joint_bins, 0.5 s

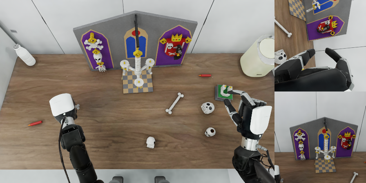R joints 7 -55 19 -30 -17 21 -45, 396 -321 248, 83 41 -37, 45 -11 89, 23, tips -8 133 177, -5 177 172, -12 129 110, -34 125 105, -51 127 109. L joints -11 -6 16 -26 112 -2 -51, 435 298 40, 20 -5 -98, 97 17 19, 8, tips 50 142 167, 46 171 161, 41 131 105, 62 128 97, 78 128 96. Camera 149 0 849, 41 0 -91, -1 -100 0

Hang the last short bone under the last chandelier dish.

128 128 128 128 128 128 128 75 128 128 128 128 128 128 128 128 128 128 128 128 128 128 128 166 143 76 116 145 127 178 0 128 128 128 128 128 128 128 128 128 128 128 128 128 128 128
